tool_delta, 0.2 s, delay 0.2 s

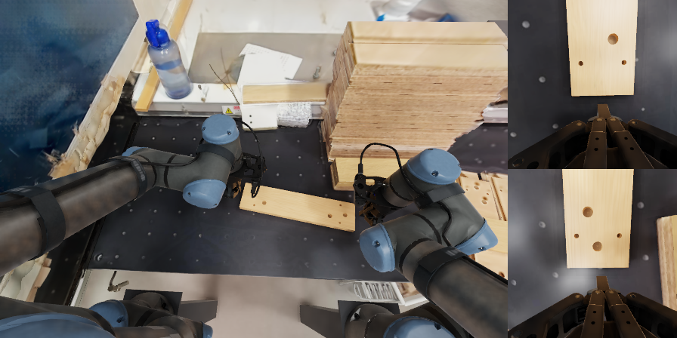R 329 691 224, -5 100 2, 21 -1 98, 0. L -64 692 310, 5 100 -1, -21 0 -98, 0. Camera 742, -1 87 49, 100 1 0

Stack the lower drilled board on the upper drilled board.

R498497515500500500499 L500502515500500500500
